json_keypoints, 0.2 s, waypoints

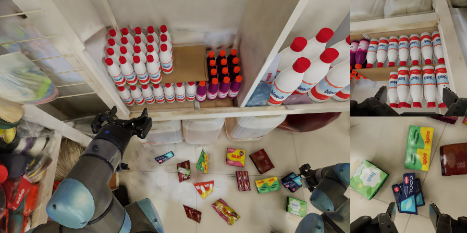R 310 -445 166, 0 0 -100, 91 42 0, 56. L 375 307 731, 84 0 -54, -1 100 -1, 88. Camera 166 111 1253, 36 11 -93, 13 -99 -7
{"right": {"points": [310.3, -444.8, 286.4, 275.5, -461.0, 166.6, 344.1, -428.9, 166.3]}, "left": {"points": [273.7, 306.4, 795.3, 374.4, 360.6, 730.3, 375.1, 253.0, 730.9]}}

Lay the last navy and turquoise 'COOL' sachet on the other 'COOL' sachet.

{"right": {"points": [313.1, -441.9, 285.5, 278.3, -458.6, 165.6, 347.7, -425.9, 165.4]}}
